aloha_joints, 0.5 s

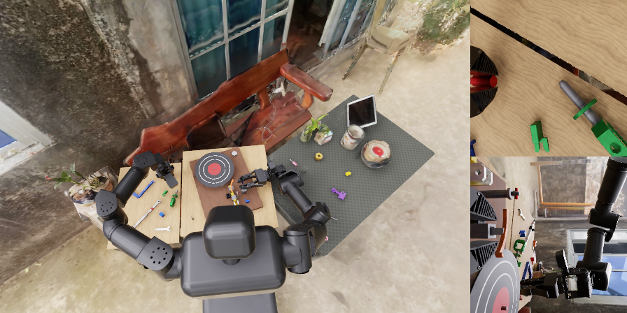R joints -30 -35 43 -71 -44 -17 85, 394 -67 114, -25 97 0, 97 25 0, 23. L joints -81 56 -92 -78 -25 -33 -67, 505 340 42, 12 6 -99, -51 86 -1, 14. Camera -93 -20 1300, 49 -3 -87, -9 -100 -2
[-1.420, 0.982, -1.600, -1.356, -0.438, -0.582, -1.165, 0.14, -0.520, -0.615, 0.747, -1.242, -0.770, -0.296, 1.475, 0.25]

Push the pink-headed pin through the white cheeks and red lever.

[-1.439, 0.994, -1.590, -1.370, -0.421, -0.589, -1.188, 0.00, -0.520, -0.615, 0.747, -1.242, -0.770, -0.296, 1.475, 0.25]
